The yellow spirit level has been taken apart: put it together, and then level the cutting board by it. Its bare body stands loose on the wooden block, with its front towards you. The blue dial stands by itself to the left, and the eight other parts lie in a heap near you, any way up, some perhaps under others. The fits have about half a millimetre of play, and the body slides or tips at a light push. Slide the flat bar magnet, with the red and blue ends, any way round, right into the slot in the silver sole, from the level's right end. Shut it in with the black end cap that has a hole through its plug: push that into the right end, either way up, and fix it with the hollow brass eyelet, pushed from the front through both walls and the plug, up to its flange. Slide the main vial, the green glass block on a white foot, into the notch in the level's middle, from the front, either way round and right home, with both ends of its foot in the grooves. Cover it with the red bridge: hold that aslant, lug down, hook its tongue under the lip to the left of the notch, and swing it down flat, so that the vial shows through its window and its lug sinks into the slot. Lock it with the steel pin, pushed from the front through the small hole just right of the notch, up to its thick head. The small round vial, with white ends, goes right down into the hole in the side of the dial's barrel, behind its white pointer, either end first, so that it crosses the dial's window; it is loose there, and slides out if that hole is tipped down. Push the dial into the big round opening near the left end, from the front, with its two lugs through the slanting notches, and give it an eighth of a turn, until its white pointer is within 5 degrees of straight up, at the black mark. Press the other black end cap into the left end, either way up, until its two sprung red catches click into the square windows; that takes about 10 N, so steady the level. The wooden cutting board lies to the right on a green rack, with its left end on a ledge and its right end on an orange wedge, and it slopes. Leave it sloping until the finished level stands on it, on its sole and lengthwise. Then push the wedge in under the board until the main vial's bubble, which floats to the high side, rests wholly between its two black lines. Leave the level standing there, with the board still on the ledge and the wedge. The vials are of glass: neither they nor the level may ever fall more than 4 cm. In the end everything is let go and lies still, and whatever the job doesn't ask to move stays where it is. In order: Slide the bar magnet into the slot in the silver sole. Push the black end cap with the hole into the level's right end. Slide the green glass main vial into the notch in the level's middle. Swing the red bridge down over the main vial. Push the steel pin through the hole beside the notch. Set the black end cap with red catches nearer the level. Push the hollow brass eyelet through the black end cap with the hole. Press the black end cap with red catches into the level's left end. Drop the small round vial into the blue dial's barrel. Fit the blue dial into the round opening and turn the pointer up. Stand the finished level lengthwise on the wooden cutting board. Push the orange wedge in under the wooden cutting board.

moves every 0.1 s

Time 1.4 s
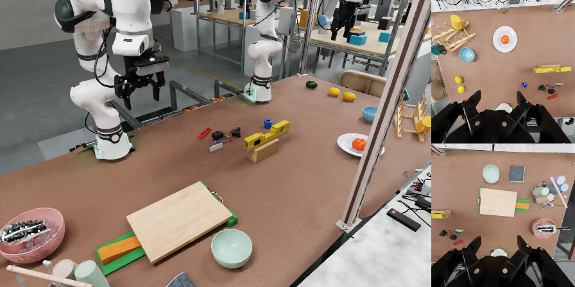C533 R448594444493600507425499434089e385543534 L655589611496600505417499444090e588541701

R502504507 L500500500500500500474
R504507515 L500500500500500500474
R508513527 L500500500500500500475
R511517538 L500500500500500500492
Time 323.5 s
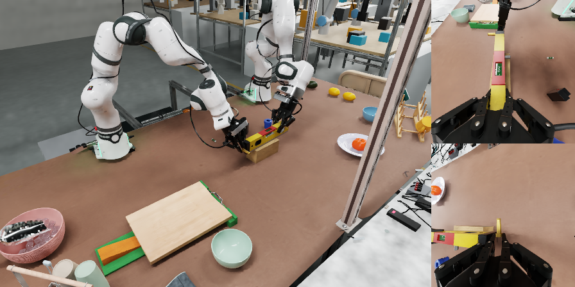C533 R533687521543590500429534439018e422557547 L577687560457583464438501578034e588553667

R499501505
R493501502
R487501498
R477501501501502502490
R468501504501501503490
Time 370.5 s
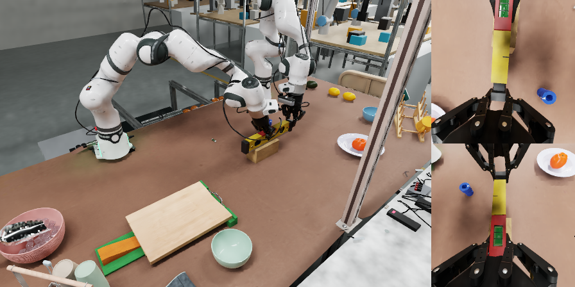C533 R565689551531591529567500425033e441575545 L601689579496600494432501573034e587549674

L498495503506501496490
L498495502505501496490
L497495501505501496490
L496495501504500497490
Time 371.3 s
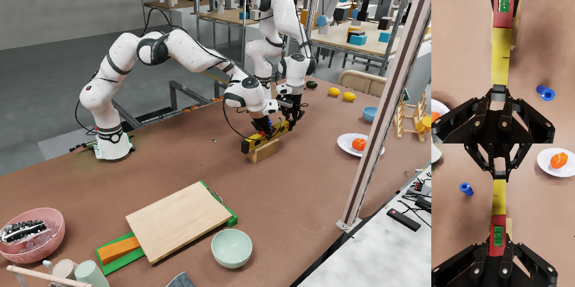C533 R565689551531591529567500425033e441575545 L601688580502600501432501573034e586549673

L495496500
L495496500
L495496500
L495496500
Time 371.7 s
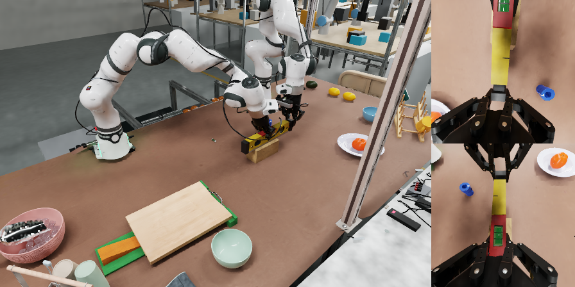C533 R565689551531591529567500425033e441575545 L601688580503600501432501573034e585550672

L495496500
L496496500
L496496500
L496496500
L496496500
L496496500
L497496500
L497496500
L497496500
L497496500
L497496500
L496497500
L496497500
L496497499501500499490
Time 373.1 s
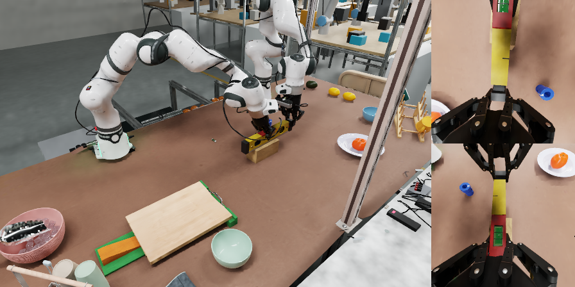C533 R565689551531591529567500426033e441575545 L601688580503600502432501573034e585550672

L496497499502499497490
L495498497503499497490
L495498496502499497490
L494499494502500498490
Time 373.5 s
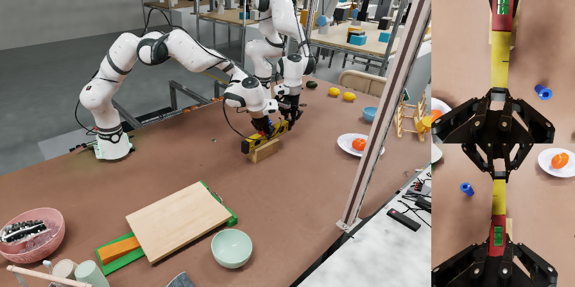C533 R565689551531591529567501426033e441575546 L599688580506600505431501573034e584550672

L495500493
L496501493
R502500498 L498501493
R502500498 L501501495
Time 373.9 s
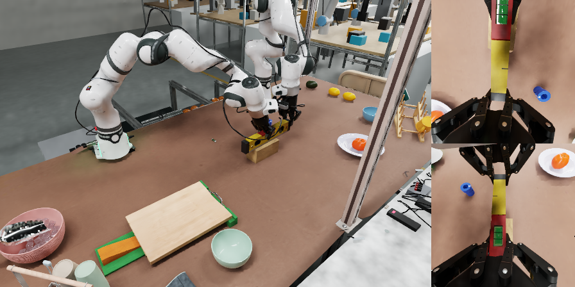C533 R565689552531591529567501426033e441575546 L597687578507600506432501573034e583550671

R502500498 L500501494
R502500498 L500501494
R502500498 L500501493
R502500498 L500501493
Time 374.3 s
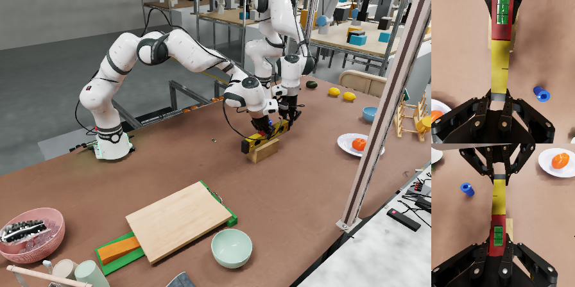C533 R565689552531591529567501426033e441575546 L597687578507600507431500573034e583551670

R502500498 L500502493
R502500498 L500501493
R502500498 L500501493
R502500498 L500502493
R502500498 L500502493
R502500498 L500501493
R502500498 L500501493
R502500498 L500501493
R502500498 L500501493
R502500498 L500501493
R502500498 L500501493
R502500498 L500501493
R502500498 L500501493
R502500498 L500501493
R502500498 L499501493
R502500498 L498501493
R502500498 L495501492
R502500498 L492500491500500500490
R502500498 L491500491
R502500498 L490500491
R502500498 L490500491
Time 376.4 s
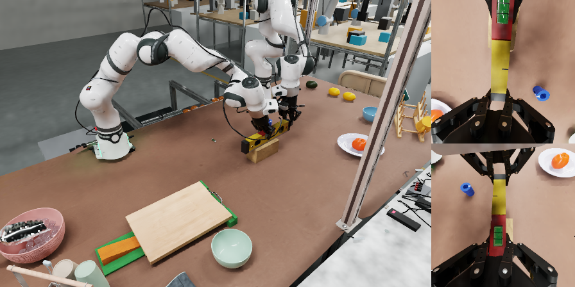C533 R565689552531591529567501426033e441575546 L597687578508599508431500572034e583551670

R502500498 L490500491
R502500498 L491500492
R502500498 L492500493
R502500498 L494500495
R502500498 L497500497
R502500498 L497500497
R502500498 L498499498
R502500498 L499499499
R502500498 L499499499
R502500498 L499499499
R502500498 L499499499
R502500498 L499499499
R502500498 L499499499
R502500498 L499499499
R502500498 L499499499
R502500498 L499499499
R502500498 L499499499
R502500498 L499499499
R502500498 L499499499
R502500498 L499499499
R502500498 L499499499
R502500498500502500523 L499499499499500501531
R502500498500502500523 L499499500499500501531
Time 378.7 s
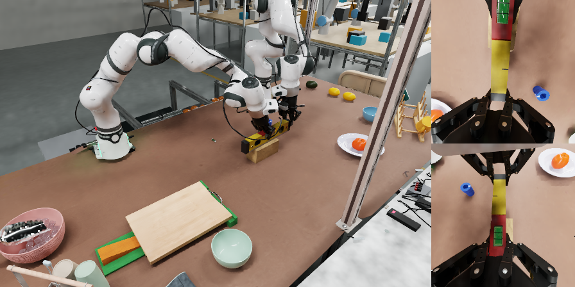C533 R565689552531590529567501426036e441575546 L597687578508599508431500572038e583551670

R502500498500502500523 L499499500499500501531
R502500496500502500517 L500500503501500500524
R502500489 L505501508502499500510
R502500486 L507501509503498500500
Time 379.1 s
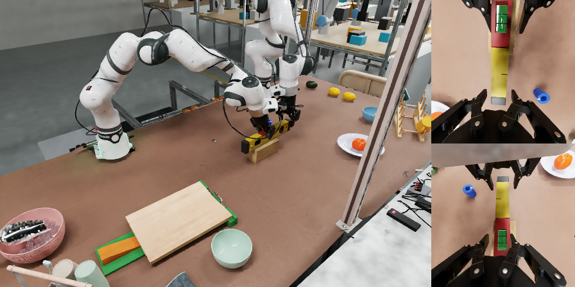C533 R565689554531590530567502426056e441575546 L595687576508600506432501573065e583551670

R502500487 L507498508503498500500
R502500490 L504494508
R501500495 L501484504
L498475502
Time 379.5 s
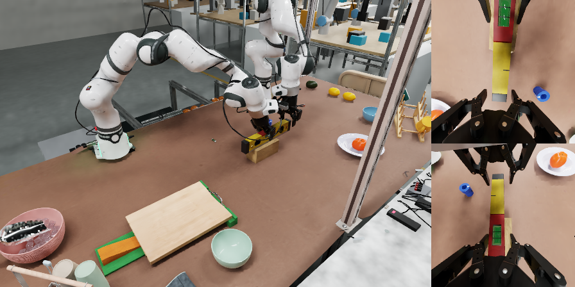C533 R565689551531591529566501425056e441575545 L597686577508599508431500572065e584551670

L496465502501498500500
R500499502 L494459503500496500500
R499496501 L493462506499489500500
R497492499 L492468510499484500500
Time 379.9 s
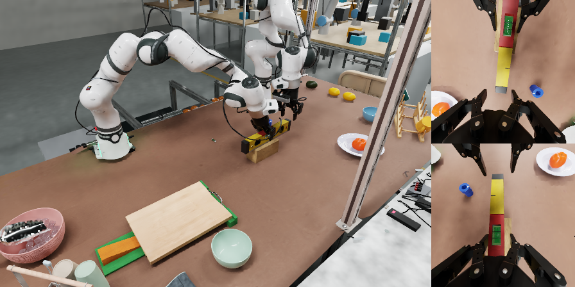C533 R565689551532590529566501425056e440575545 L597676577508599507426501568065e583548675

R494484497 L491476513499478499500
R491476494 L490483516499475499500
R486465491 L489487518499474499500
R480458489 L488488519498474500500
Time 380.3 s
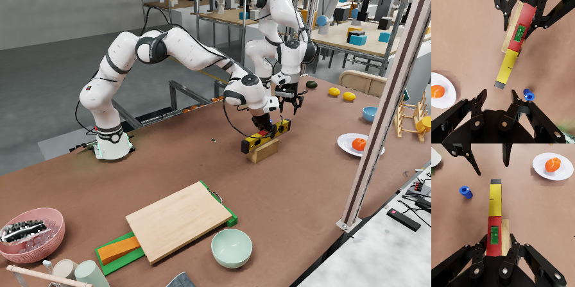C533 R567684549533590528565499424056e439573545 L595671578507600507412503547065e583546679

R470460493500502505500 L489488520498473500500
R462465497499506507500 L489488520498473500500
R455477505497512511500 L489489521498473500500
R450489513495516514500 L489491521499473500500
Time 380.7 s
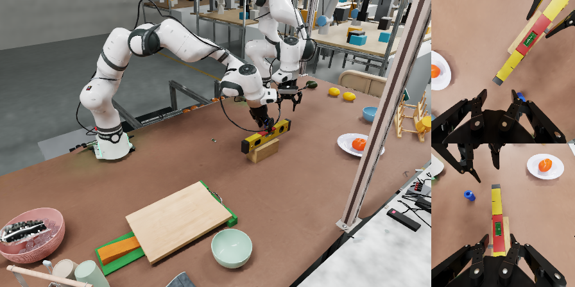C533 R561674548531592525559503419056e433567547 L594668582506600505402505520065e583545684

R447498520494519515500 L489493521499473500500
R446502522494521514500 L489495521499473501500
R446504521493522513500 L488495520499473501500
R447504518492523511500 L488495520498472501500
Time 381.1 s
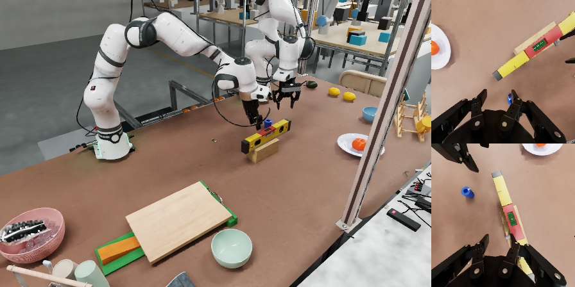C533 R550676556522596514539505408056e428562554 L592668585505600506400505492065e583544687

R448504516492524509500 L489496520498472500500
R448504516492524507500 L489496520498473500500
R448505516492524505500 L489497519498473500500
R448506516492524503500 L489498518498473500500
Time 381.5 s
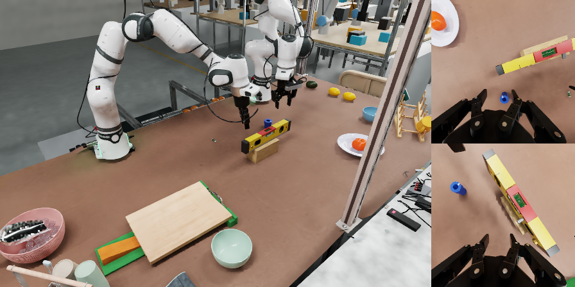C533 R539679563517599501513499401056e423558561 L590667590504600506407506463065e583543691

R448507517493525501500 L489499517498473500500
R448507517493525499500 L490500516497473501500
R447508518494525498500 L490501516497473501500
R447509518494525497500 L491501516497472500500
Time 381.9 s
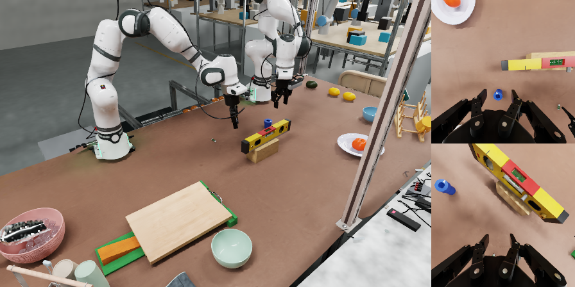C533 R527683570516598489486491401056e417555566 L588668593503600506421506439065e583542693

R447510518495524495500 L491501516497472500500
R448510518496524494500 L492501516497473500500
R459505511498516496500 L494500512497481500500
R460506511499516495500 L495501512497481500500
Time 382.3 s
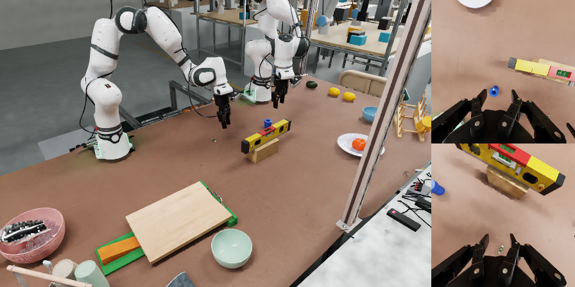C533 R516688578518596480463488408056e412554571 L586669596502600505439505421065e583542696

R460507510500518494500 L494502512497479500500
R466504507500514494500e483489492 L495501511497483500500
R461508511501515494500e483490494 L494502512497482500500
R459510513501516493500 L494502512497480501500
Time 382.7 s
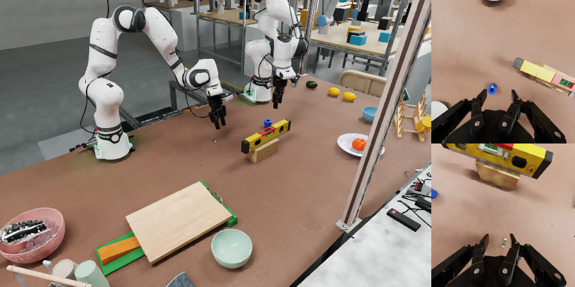C533 R508692582521595475446490416056e409553573 L585670598502600504456505410065e583541697

R463507511502514494500 L495501511498483501500
R461510514502514494500 L494502512498481500500
R459512515503516493500 L494503513498479500500
R468508509502512494500 L494502511497483500500
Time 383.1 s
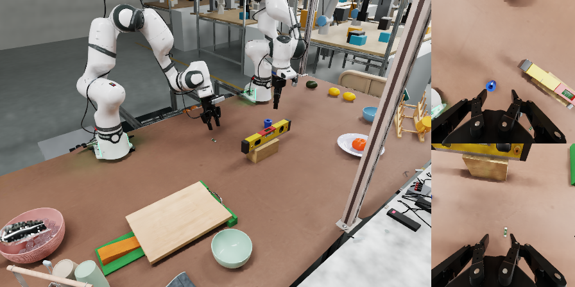C533 R499696587524593473433496426056e406553576 L584672601501600504475504403065e582541699

R472507506502509496500 L494503512497482500500
R477506503501507497500 L494504513497479500500
R484503499501505497500 L494505514497475500500
R489501496 L493507515498473500500
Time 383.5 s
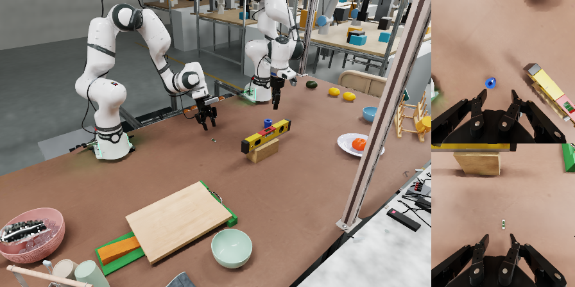C533 R494698590525593472427499432056e404552578 L583673603501600503493503400065e582541700

R492500495 L493507516498473500500
R494500494 L493507515498473500500
R494499494 L493508515497473500500
R493500495 L494509515497472500500
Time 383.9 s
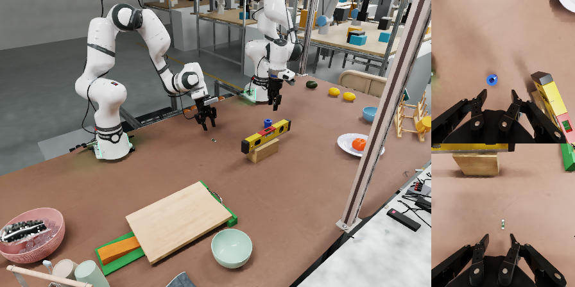C533 R494698590526593472426500433056e404552578 L581677607500600503525503403065e581541701

R493499496 L494512516497472500500
R494499498 L494514516498472499500
R496497500 L494515516498473499500
R498496501 L494515514498474500500
